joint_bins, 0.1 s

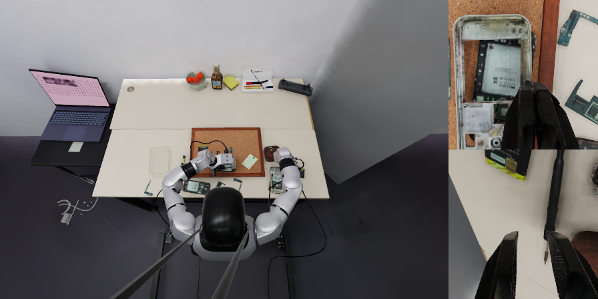R joints -82 -53 81 45 -87 -64 29, 357 -328 53, 24 -51 -82, -1 85 -53, 25. L joints -74 37 -61 6 -29 54 -52, 305 12 63, 3 -46 -89, -100 -9 2, 1. Camera -46 -2 1002, 44 1 -90, 1 -100 -1

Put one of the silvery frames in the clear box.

128 124 125 125 133 127 133 83 129 131 130 124 126 132 131 0
